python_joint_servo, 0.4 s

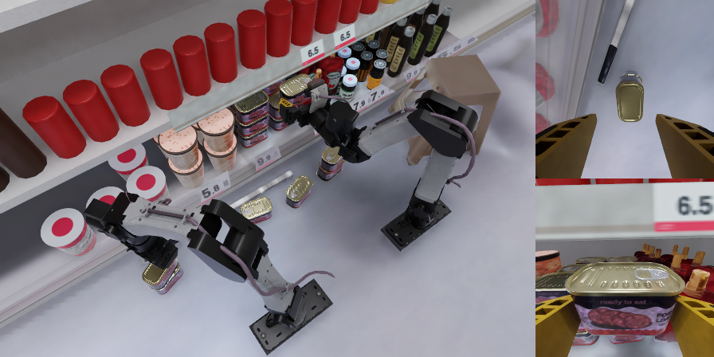R joints 24 98 39 61 25 -1, 448 -114 307, 100 -3 4, -3 -100 -2, 92. L joints 34 112 90 -66 3 99, 318 436 184, 6 -2 -100, -90 -43 -5, 73. Camera -108 379 1060, 43 -30 -86, -57 -82 0
right.servo_j([0.411, 1.703, 0.673, 1.073, 0.438, -0.011])
right.gripper.move(0.092)
left.servo_j([0.594, 1.956, 1.569, -1.150, 0.057, 1.727])
left.gripper.move(0.073)

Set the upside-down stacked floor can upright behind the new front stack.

right.servo_j([0.393, 1.752, 0.681, 1.100, 0.402, -0.034])
right.gripper.move(0.069)
left.servo_j([0.613, 2.001, 1.575, -1.139, 0.014, 1.789])
